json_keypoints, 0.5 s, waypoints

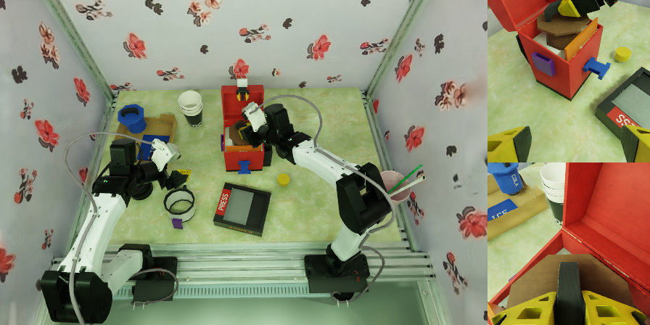R 417 -18 197, 59 63 -51, 72 -70 -2, 14. L 268 171 223, 49 -72 -48, -83 -56 1, 64. Camera -158 -15 985, 49 0 -87, -1 -100 -1
{"right": {"points": [345.8, -92.9, 257.9, 404.5, -6.0, 197.2, 428.9, -29.7, 196.4]}, "left": {"points": [208.8, 258.1, 281.3, 232.9, 147.4, 223.5, 302.5, 194.9, 222.9]}}

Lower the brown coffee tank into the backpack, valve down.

{"right": {"points": [346.0, -92.9, 248.0, 396.6, 1.5, 187.3, 436.9, -37.2, 186.3]}, "left": {"points": [209.0, 258.0, 281.7, 233.8, 147.7, 223.8, 302.7, 194.9, 223.6]}}
